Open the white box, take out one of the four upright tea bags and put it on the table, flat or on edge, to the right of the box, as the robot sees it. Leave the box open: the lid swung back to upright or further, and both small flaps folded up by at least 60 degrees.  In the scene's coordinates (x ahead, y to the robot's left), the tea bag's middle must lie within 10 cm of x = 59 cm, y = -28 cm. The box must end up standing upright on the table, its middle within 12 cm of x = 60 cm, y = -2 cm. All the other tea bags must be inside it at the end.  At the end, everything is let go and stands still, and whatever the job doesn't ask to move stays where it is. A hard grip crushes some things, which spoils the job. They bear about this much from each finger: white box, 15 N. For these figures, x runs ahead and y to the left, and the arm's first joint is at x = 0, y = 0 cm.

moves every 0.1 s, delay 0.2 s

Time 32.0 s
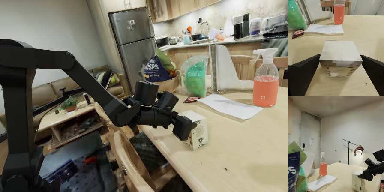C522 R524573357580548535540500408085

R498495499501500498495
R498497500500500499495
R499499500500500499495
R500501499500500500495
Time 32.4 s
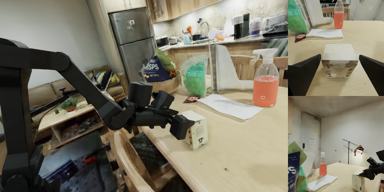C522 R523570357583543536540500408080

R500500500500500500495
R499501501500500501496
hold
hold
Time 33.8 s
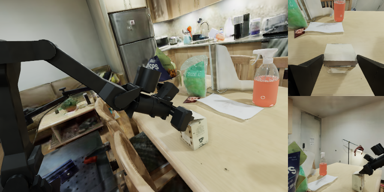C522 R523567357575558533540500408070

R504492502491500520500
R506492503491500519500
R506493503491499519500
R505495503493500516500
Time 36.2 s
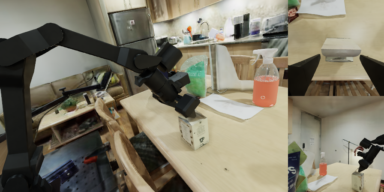C522 R523565357550584521540500408086

R497505498503500493464
R498506499503500493464
R502504500502500496479
R504503502
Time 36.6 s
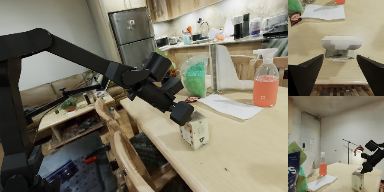C522 R521567356559577526540500408061

R508499503500500500507
R509498504
R511490505
R513483506
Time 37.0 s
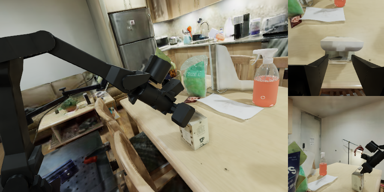C522 R522568357561575527540500409049

R515481507
R516482507
R516488506
R514492506
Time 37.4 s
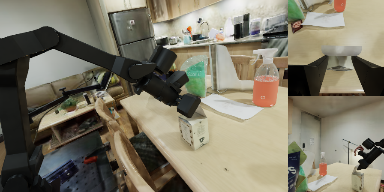C522 R528562359561575527540500409050

R513495506
R513496506
R514497506
R513499505
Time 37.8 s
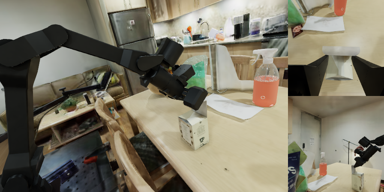C522 R533560361560575527540500409050

R513502505
R513503506
R514504506
R512507505
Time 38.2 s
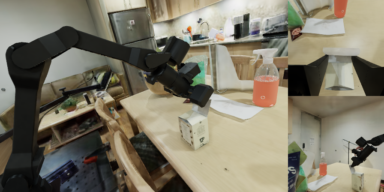C522 R538560364560575527541500409050

R511508505
R510510504
R508511503
R506512503
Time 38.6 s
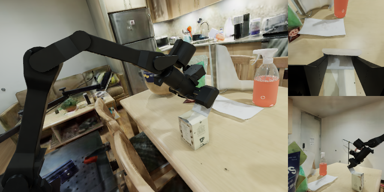C522 R543563366560575527541500409050

R503510501
R500505498498501500500
R497500498497500499500
R494498495493500499500
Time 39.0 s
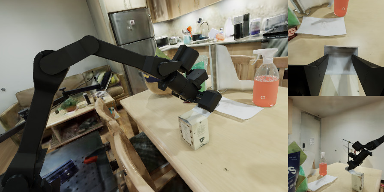C522 R545567367560575527541500409050

R491498493490501499500
R492498494492501499500
R493500495493500499500
R493499494493500499500
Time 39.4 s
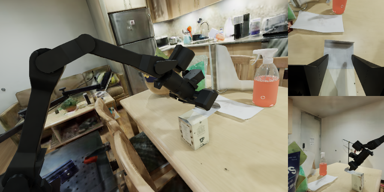C522 R542567365561577519540490409050

R493499493492501498500
R493498495493501498500
R494499495494501499500
R495499495494500500500
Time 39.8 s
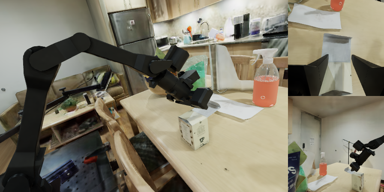C522 R539567363562577512540482410050

R495499496495500500500
R496499496495500499500
R496499497496500499500
R496499497496501499500
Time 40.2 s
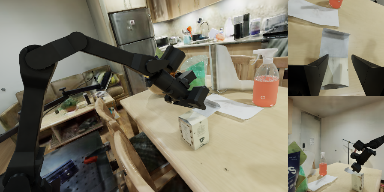C522 R537566361563577505540473412050

R497498497496501499500
R496499498496500500500
R496500497496500500500
R497499497497500499500
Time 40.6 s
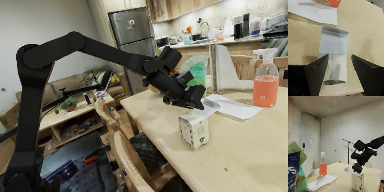C522 R535566360564577501540468414050

R497499497497500499500
R496500498496500500500
R497498498496501499500
R497498497496500499500
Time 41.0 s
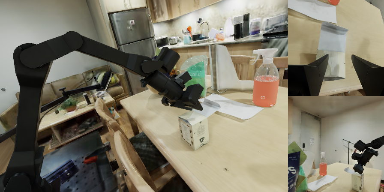C522 R534566359565576497540463416050

R498499497
hold
hold
hold
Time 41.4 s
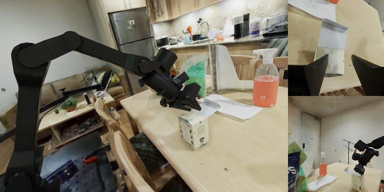C522 R532566358565576494540459418050

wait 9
R502503500499501500500
R504504499499502499500
R503510499
R501512499
R500511499
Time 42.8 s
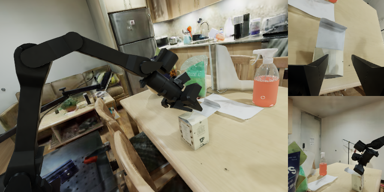C522 R533566358566575493539458418050

R500509499
R500506499
R500504499
R501503497
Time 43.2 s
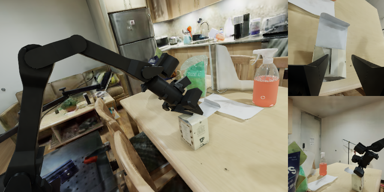C522 R533570357566575492538458417050

R502502495
R502502495
R502502495
R501498497
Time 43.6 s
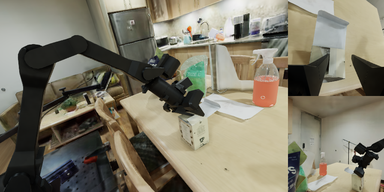C522 R534570356566575492538458417050

R501496497
R501492497
R501490497
R502488496
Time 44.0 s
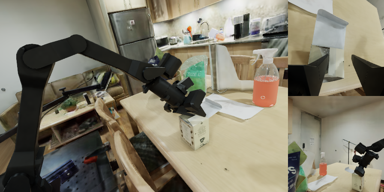C522 R535569354566575492538458417050

R502488495
R504488492
R505488490
R506492488
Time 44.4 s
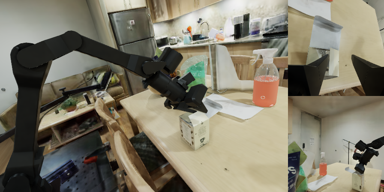C522 R536565353566575492538459417050

R505496487
R505498489
R505500489
R505504488
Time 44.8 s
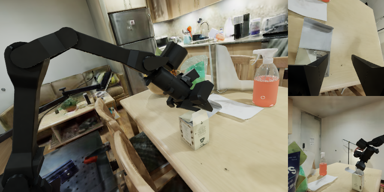C522 R538562348565575492538459417050

R505505489
R503505492
R502504496
R497501504503500504521
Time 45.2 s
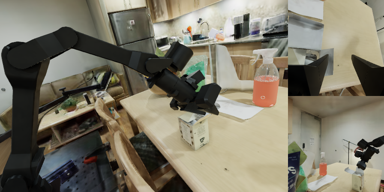C522 R540563343566575493538459417050

R493500510506501508521
R491499513507501510509
R490500513506500510500
R490499513506500510500
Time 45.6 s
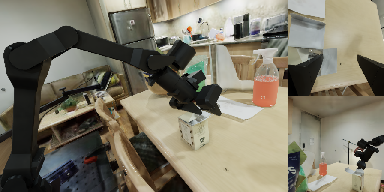C522 R538563345560580496539466415071

R493499510505500507500
R493500510505500507500
R492500511505500509500
R491499512506501510500
